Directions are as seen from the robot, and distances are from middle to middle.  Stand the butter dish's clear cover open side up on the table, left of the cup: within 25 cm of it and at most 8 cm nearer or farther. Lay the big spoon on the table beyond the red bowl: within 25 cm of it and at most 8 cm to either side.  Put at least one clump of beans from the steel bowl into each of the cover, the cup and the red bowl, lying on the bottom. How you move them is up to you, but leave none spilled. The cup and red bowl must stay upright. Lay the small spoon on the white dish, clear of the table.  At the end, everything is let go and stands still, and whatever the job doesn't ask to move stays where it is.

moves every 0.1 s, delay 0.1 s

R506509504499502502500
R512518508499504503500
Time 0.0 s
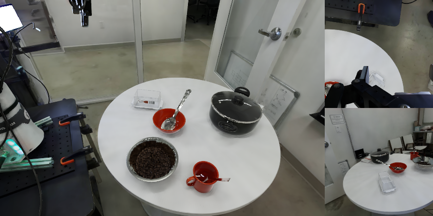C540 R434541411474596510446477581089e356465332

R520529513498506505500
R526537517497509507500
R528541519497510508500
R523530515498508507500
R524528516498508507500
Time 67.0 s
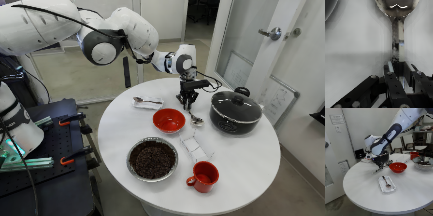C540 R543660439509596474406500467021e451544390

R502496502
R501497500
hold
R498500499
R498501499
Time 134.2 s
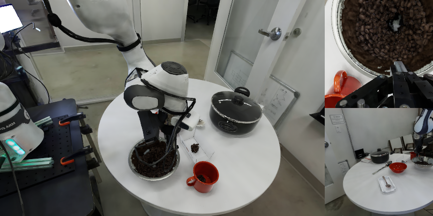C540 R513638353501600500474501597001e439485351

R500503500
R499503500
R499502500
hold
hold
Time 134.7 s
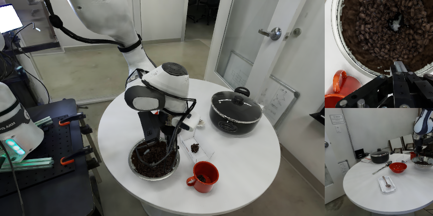C540 R513639353500600500474500596001e440485351

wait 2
R499502501499502505499
R499504501498503509499
R500509502497504514499
R502514503495505517499
R504520504495505514499
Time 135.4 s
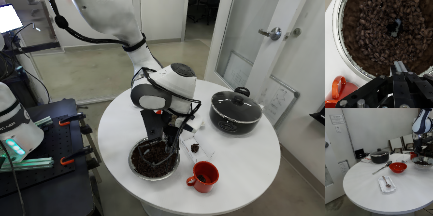C540 R512640353490599499474499597001e441487351

R506523503496504509499
R505524501497504505499
R503522499497503503499
R502517499497503502499
R502514500497503502499
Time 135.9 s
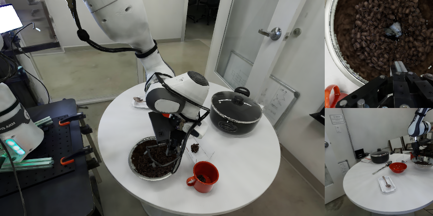C540 R512646354479598497475498597001e447494353

R502511500497503501499
R502508500498503501499
R501508500498503501499
R500508500498503500499
R500506500498503500499
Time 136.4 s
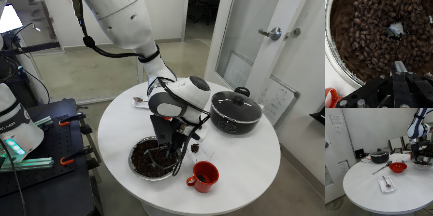C540 R513650354478597496476498597001e449497354

R500505500498503500499
R501503500498503500499
R501502500498503499499
R501502500498503500499
R500502500498503500499
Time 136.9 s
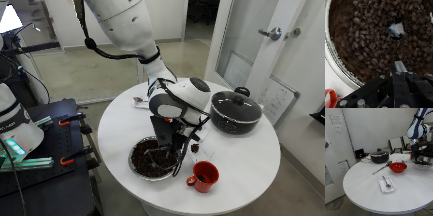C540 R513651354478597496476498597001e449498354

R500501500498503500499
R500504500
R500507499
R500508499
R499510498
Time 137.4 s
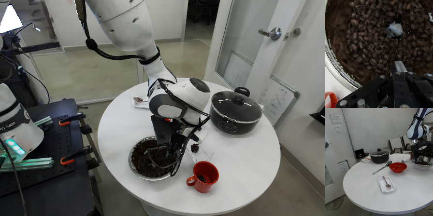C540 R512652354477597496479499598001e450499354

R499511498
R499510498
R500509498
R502507498
R503505499
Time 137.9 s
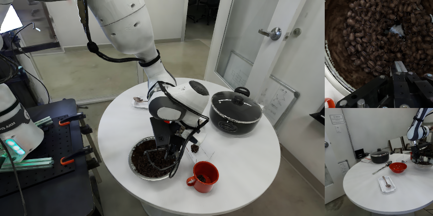C540 R511654354476597496479499598001e450500354

R503503499
R503502499
R503502499
R502501499
hold
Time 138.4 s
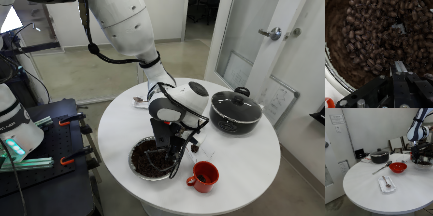C540 R512655354477597495479500598001e451501354

hold
hold
hold
R499488500
R498477500
R497470499500507499499
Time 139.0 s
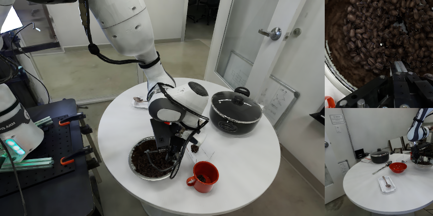C540 R512655353478597495479500598001e451500354

R493465498499514498499
R488470498499521498514
R483477499499525498505
R482484501499527498500
R482488502499527497500
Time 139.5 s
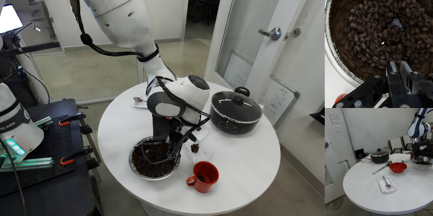C540 R513648352480598496498503600010e448496354

R483490503499528497506
R484489502499528496506
R485488502499528496507
R485488501500528496500
R485488502500528496505
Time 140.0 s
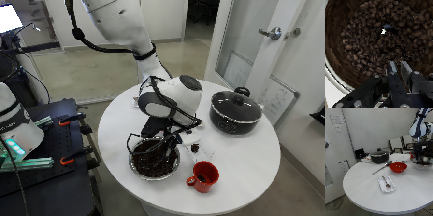C540 R510647351484599499532506595015e446493356

R485488501500528496500
R485488501499528497505
R485488501499528497500
R485488502499528496500
R485488502499528496500
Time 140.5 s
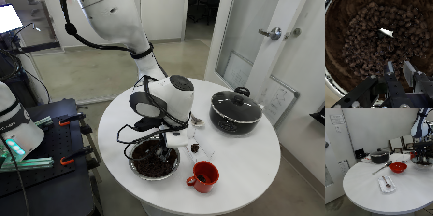C540 R508647350490599501562506578021e444491358

R484488502500528496505
R485488501500528496505
R485488501500528496507
R485488501499528496500
R485488501499527497500
